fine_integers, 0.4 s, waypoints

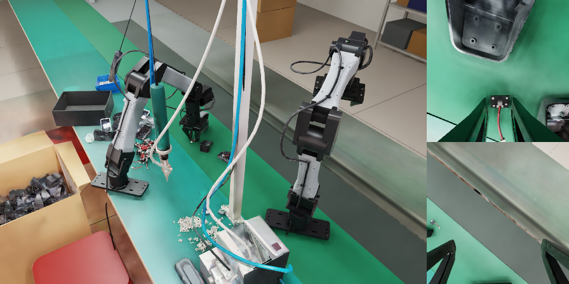R 276 -360 329, 50 -1 -87, -3 -100 -1, 98. L 348 150 14, 1 -1 -100, -8 -100 1, 29. Camera -738 -247 882, 76 22 -61, 28 -96 0
27563,-35966,32892,-30338,444,-8135,9817,34788,15041,1381,31281,-1229,169,2889

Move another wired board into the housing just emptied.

27555,-35958,32901,-30335,444,-8135,9820,34897,14976,1810,31297,-1171,126,1688
